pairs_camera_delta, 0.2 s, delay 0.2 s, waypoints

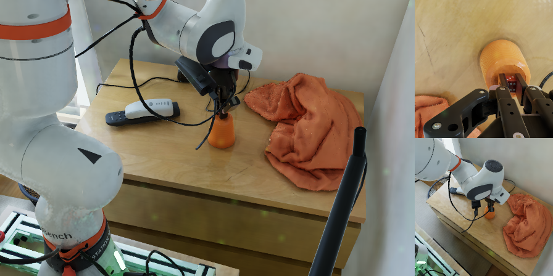R 39 -68 1162, 0 71 71, -45 -63 63, 15. Camera 876, 0 -71 -71

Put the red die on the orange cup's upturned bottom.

position x=+0 y=-2 z=-2 rotation rx=-0.1 ry=-0.1 rz=-0.1 grip=+31
